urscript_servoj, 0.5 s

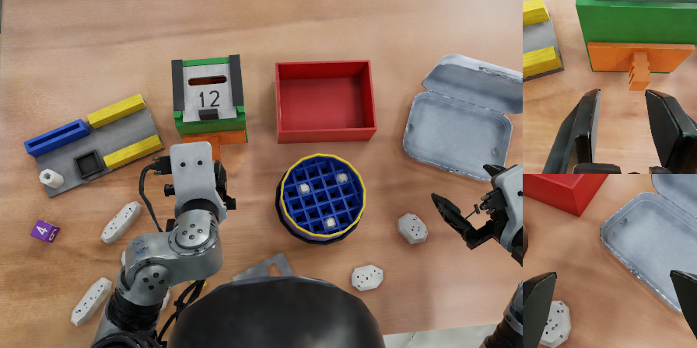R joints -7 -21 -42 -30 -15 51 82, 239 -270 92, 72 34 -60, 42 -91 -2, 82. L joints -25 20 -15 -36 -77 59 78, 288 92 68, 76 2 -65, 4 -100 2, 33. Camera 113 16 689, 25 -1 -97, -4 -100 0
servoj([-0.1183, -0.3721, -0.7296, -0.5190, -0.2636, 0.8822, 1.4303]) # right
rq_move(0) # right
servoj([-0.4357, 0.3547, -0.2610, -0.6273, -1.3494, 1.0341, 1.3624]) # left
rq_move(152) # left

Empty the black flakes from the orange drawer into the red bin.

servoj([-0.4608, 0.2786, -0.2721, -0.5946, -1.2830, 1.0555, 1.3497]) # left
rq_move(154) # left
